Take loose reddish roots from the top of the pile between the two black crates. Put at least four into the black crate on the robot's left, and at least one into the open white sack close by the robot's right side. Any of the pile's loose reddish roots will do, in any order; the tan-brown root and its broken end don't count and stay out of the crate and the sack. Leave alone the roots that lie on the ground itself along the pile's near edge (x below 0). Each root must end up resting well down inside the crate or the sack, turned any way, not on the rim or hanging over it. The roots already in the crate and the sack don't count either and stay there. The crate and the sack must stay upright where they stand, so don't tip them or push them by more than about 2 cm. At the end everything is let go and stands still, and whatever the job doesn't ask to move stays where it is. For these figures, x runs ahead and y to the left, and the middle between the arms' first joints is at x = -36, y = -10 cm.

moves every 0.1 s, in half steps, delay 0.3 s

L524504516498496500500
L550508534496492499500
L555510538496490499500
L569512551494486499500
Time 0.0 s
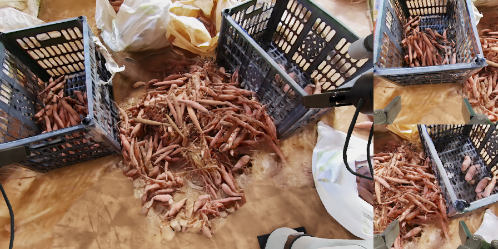C565 R573606320490588547598502518088e582559168 L397606287492587549599500516088e438561140

L576512560494484497500
L583510567494482497500
L564504556494486497500
L566504558494484497486
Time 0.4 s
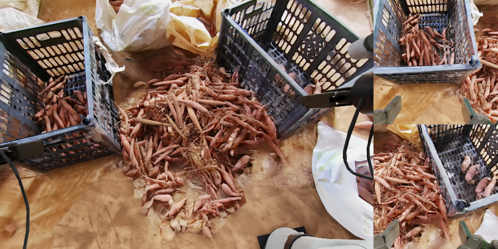C565 R573606320490588547598502518088e582559168 L403608290489588547598501521088e439558142

L572504561493482495486
L581506567493478495487
L566504558493482495500
L568508561492480497490
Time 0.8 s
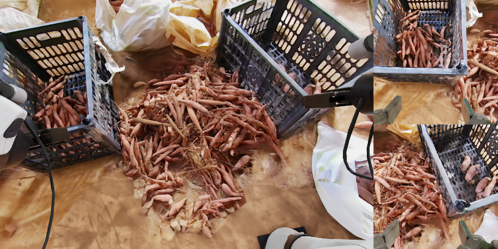C565 R573606320490588547598502518088e582559168 L413610296485589543596502529081e441552149

L566512562490476497490
L573514565488472496491
L559510553490478497500
L563514554489476494491
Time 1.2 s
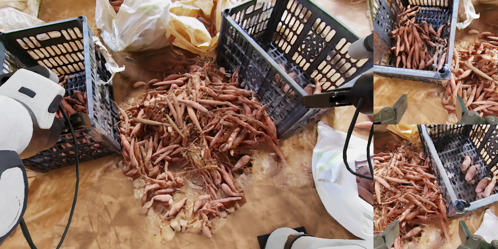C565 R573606320490588547598502518088e582559168 L423611303481590539593503537069e442546158

L565516554487474494491
L572520557486470496491
L559514549488476496500
L561518554488476498490
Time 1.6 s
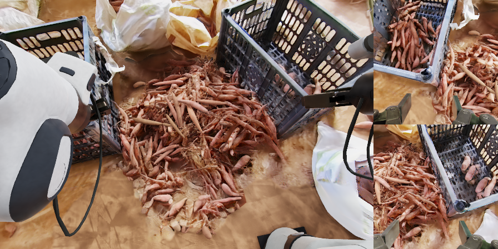C565 R573606320490588547598502518088e582559168 L433614310478592533588504547059e445541169

L559520555486474498490
L564522560486470500491
L553518552488476500500
L557522555488474498494
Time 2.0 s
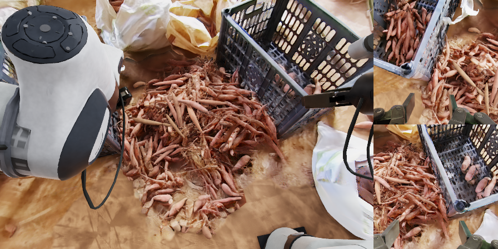C565 R573606320490588547598502518088e582559168 L443617316476594526582505557050e446537181

L558526557486472498494
L566530560486470498495
L557522553488476498500
L560526556489476494500
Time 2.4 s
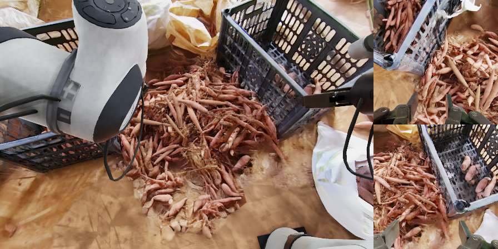C565 R573606320490588547598502518088e582559168 L451621322473595518574509567042e445534196

L560530557487474494500
L568536561486470496500
L561532552489476494500
L569538553487476492500
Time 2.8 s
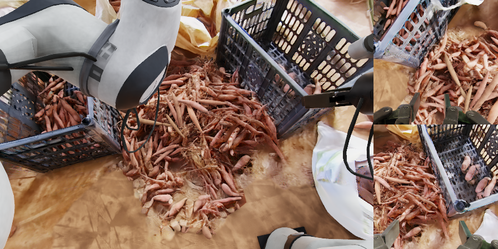C565 R573606320490588547598502518088e582559168 L459626327470595510565513575039e437533214

L571542553487476494500
L575542556488472498500
L562532548490478499500
L563536550490478501500
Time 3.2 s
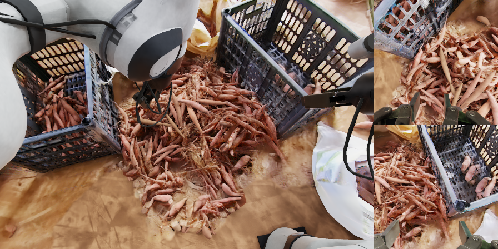C565 R573606320490588547598502518088e582559168 L467631333472596501556516582039e428538233

L563536554490478501500
L568536559491476503500
L557528549494480501500
L561534550494482501500
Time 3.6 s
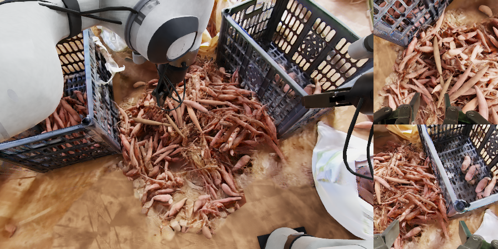C565 R573606320490588547598502518088e582559168 L477637339473596493547519586039e427547250

L563536552494480501500
L568538559493480503500
L555530551493484503500
L556544547495486503500
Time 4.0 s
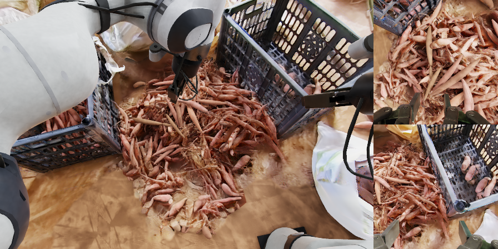C565 R573606320490588547598502518088e582559168 L485643345475596487539523589039e433558261

L552556544496486501500
L546560541498486502500
L539550536498488502500
L525546524500492502500
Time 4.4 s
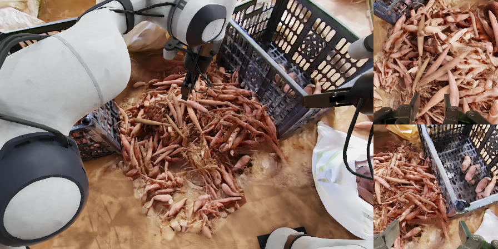C565 R573606320490588547598502518088e582559168 L494648350475595482533526591039e442570269

L512540516502494502500
L501534508
L495526507503496505500
L497522510504498503500
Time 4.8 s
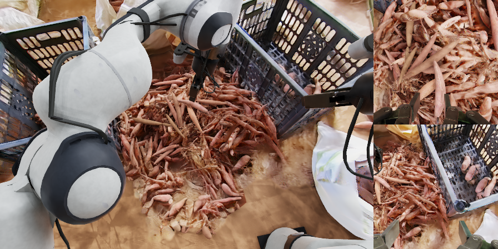C565 R573606320490588547598502518088e582559168 L499657354477595479530528591039e448580273

L497520508
L499522506
L499522504
L499524504
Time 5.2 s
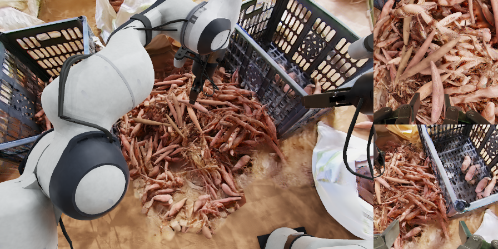C565 R573606320490588547598502518088e582559168 L499662354477595478529529591039e449583274

L497520504
L497514504
L497508504
L497504504
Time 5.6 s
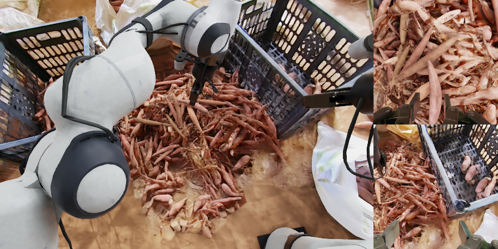C565 R573606320490588547598502518088e582559168 L499664354476595478529529591039e449583274

L497502506506498503500
L497502506
L497502504
hold
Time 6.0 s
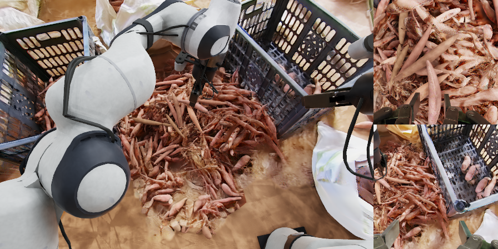C565 R573606320490588547598502518088e582559168 L499665354476595478529528591039e449583274

L498496500
L498494498
L498492498
L498492498
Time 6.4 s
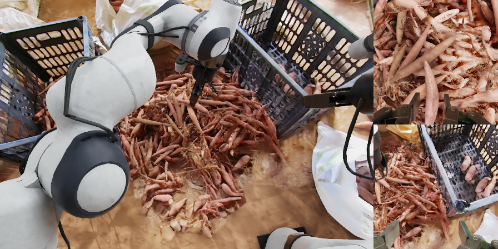C565 R573606320490588547598502518088e582559168 L499667355476595480528527592039e449583274

L498494498
hold
hold
hold
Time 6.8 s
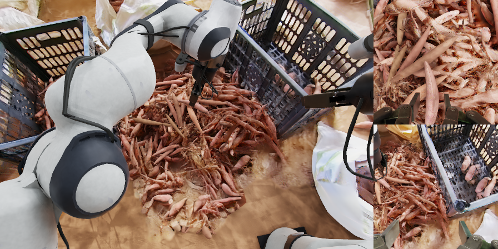C565 R573606320490588547598502518088e582559168 L499666355475595480528527592039e448583274

hold
hold
hold
hold
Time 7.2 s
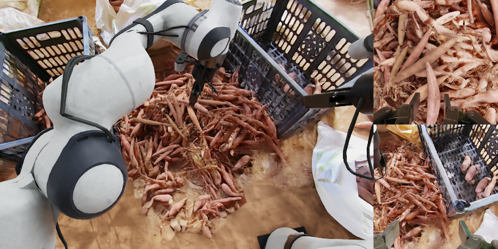C565 R573606320490588547598502518088e582559168 L498666354475595480528527592039e448582274

L505514505500496502500
L507526509501492506500
L507528509501492506500
L507530507501494504500
L507528507
L505522509
L503522509
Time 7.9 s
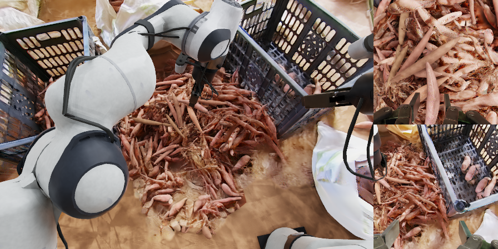C565 R573606320490588547598502518088e582559168 L498667354474594480525527593039e448583274

L503522507
L501524504
L501524504
L499524504
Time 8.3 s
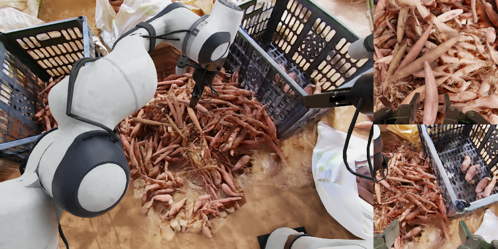C565 R573606320490588547598502518088e582559168 L498669354474594480524527593039e449584274

L499524504
L497524504
L497524504
L496526501500500502469
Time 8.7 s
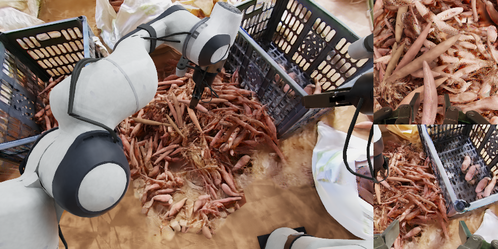C565 R573606320490588547598502518088e582559168 L498670354474594480524526593039e448584274

L496528501498500502469
L496530497498500502471
L495532495498500502486
L495530495498500502478
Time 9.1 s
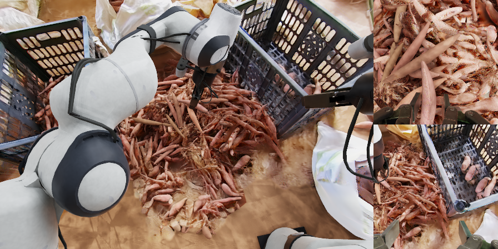C565 R573606320490588547598502518088e582559168 L498671355474595481524526593030e448584274

L495530495498500502478
L495530495498500502478
L495530495
L495530495
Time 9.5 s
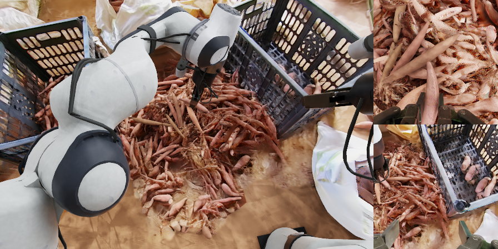C565 R573606320490588547598502518088e582559168 L498671355474595481524526593023e448584274

L495530495
L495530495
L494530497
L494530497
L500506500
L506480503
L505446505
L503412507
L483384504
L464372499
L443374491494504499490
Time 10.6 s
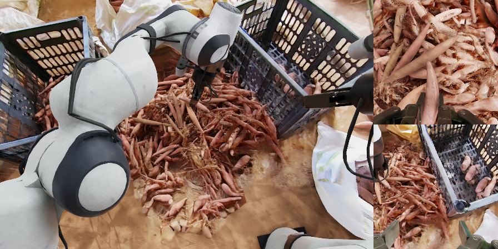C565 R573606320490588547598502518088e582559168 L498669355474595481524526594023e448583274

L423382485492504497490
L412390481492504497490
L405398476492504497490
L409406472492506499490
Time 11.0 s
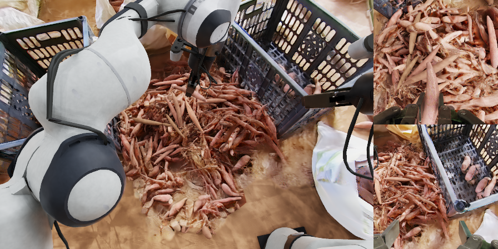C565 R573606320490588547598502518088e582559168 L493652357473595482522524595023e448577272

L416410469492506499490
L446438472492506499490
L473464476492506499490
L493486479492506497490
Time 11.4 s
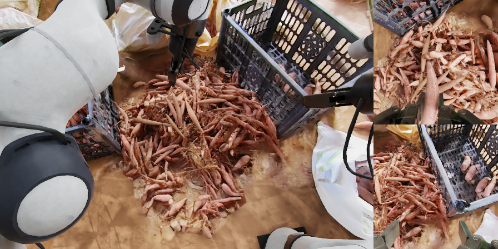C565 R573606320490588547598502518088e582559168 L480637357473595482522524595023e441568268

L503500482490506497490
L504502484490506497490
L504498488493506495490
L503494492494504497490
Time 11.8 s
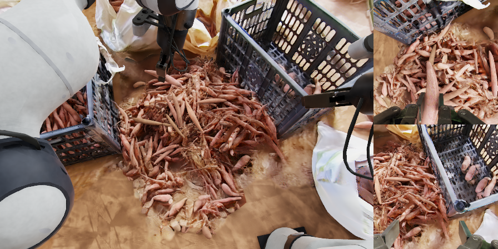C565 R573606320490588547598502518088e582559168 L474630355472594483522524595023e437563265

L501492496
L502492498
L504492501
L504494503
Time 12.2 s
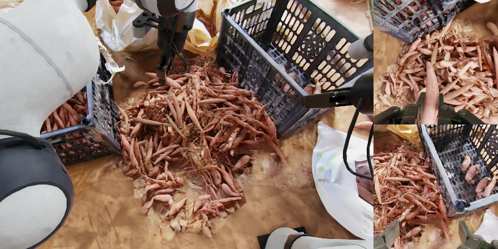C565 R573606320490588547598502518088e582559168 L474631353473594480524527593023e437563265

L502498502
hold
hold
hold
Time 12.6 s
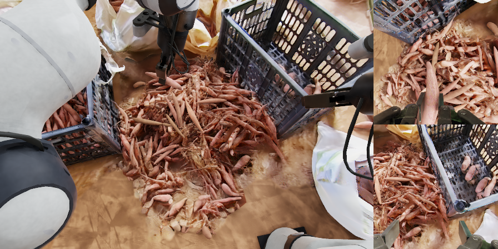C565 R573606320490588547598502518088e582559168 L475630353473594480524527593022e438562265

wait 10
L475492504501504496490
L446480508501508496490
L440476509501508496490
L426466509503510494490
L420460506505514495490
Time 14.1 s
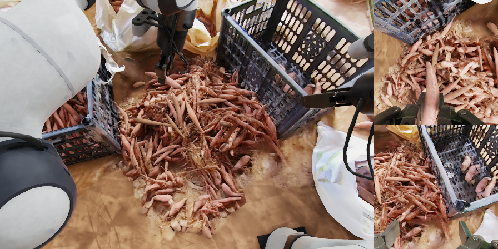C565 R573606320490588547598502518088e582559168 L474630353473594480525527593022e438562265

L413456503505518495490
L434466496507514497490
L432466496507516497490
L430468496507518495490
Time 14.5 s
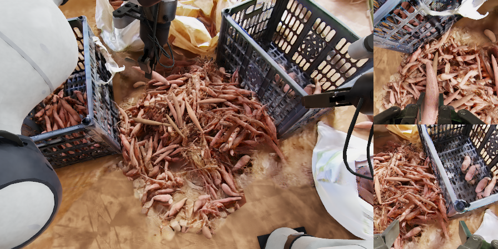C565 R573606320490588547598502518088e582559168 L463627356476595480531527591022e433560264

L419468498507522495490
L432474496505516497490
L426474495505518497490
L424474497505520495490
